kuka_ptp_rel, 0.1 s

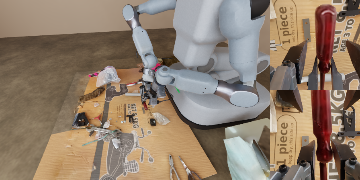R joints 9 66 -110 106 57 -21 26, 278 20 117, 23 42 -88, 97 -1 25, 22. L joints 80 -71 -3 -114 -110 -28 -68, 275 65 135, 25 -21 -95, 97 -2 26, 49. Camera 457 643 796, -14 -74 -66, -98 18 0

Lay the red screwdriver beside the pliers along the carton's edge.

R: PTP_REL {A1 0.32, A2 0.34, A3 -0.43, A4 0.00, A5 0.29, A6 0.32, A7 0.16}
R: GRIP(3.8)
L: PTP_REL {A1 -0.21, A2 -0.14, A3 0.14, A4 0.43, A5 0.18, A6 -0.09, A7 -0.17}
L: GRIP(8.5)
